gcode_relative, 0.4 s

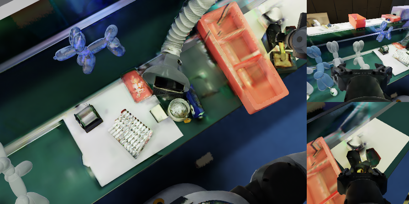R 381 -755 117, 38 -39 -84, -71 -70 0, 33. L 303 463 297, 75 -30 -59, -38 -93 0, 102. Camera 108 46 1233, 28 -18 -94, -55 -84 0

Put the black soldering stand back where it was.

T1 G91 G1 X1.3 Y0.0 Z5.4 A0.0 B-0.1 C-0.1 S0.0
